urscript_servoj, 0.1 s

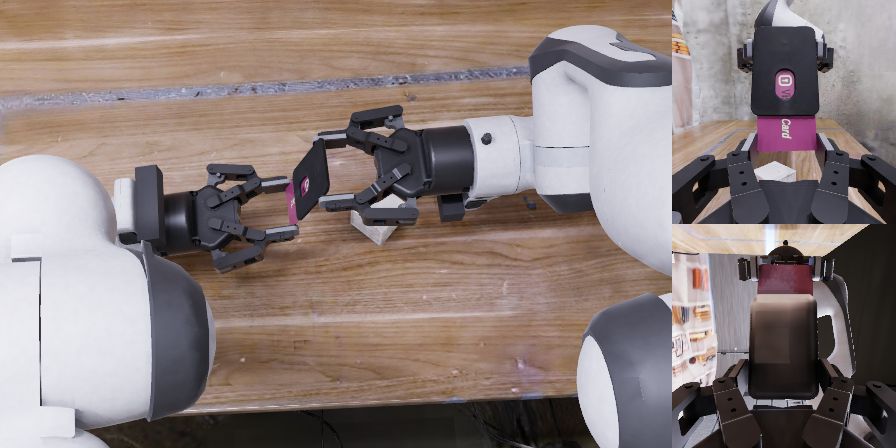R joints 14 28 -14 -121 93 83 -15, 523 22 228, -5 100 2, -100 -5 -2, 61. L joints -14 45 25 -118 -97 67 115, 520 77 137, 5 -99 10, -100 -5 -2, 50. Camera 157 35 1006, 36 -2 -93, -6 -100 0
servoj([0.2481, 0.4973, -0.2357, -2.1122, 1.6315, 1.4545, -0.2624]) # right
rq_move(71) # right
servoj([-0.2442, 0.7883, 0.4442, -2.0609, -1.6897, 1.1776, 2.0103]) # left
rq_move(105) # left

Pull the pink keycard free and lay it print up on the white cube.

servoj([0.2452, 0.4607, -0.2455, -2.1261, 1.6183, 1.4506, -0.2399]) # right
rq_move(104) # right
servoj([-0.2395, 0.8014, 0.4418, -2.0508, -1.6879, 1.1752, 2.0140]) # left
rq_move(134) # left
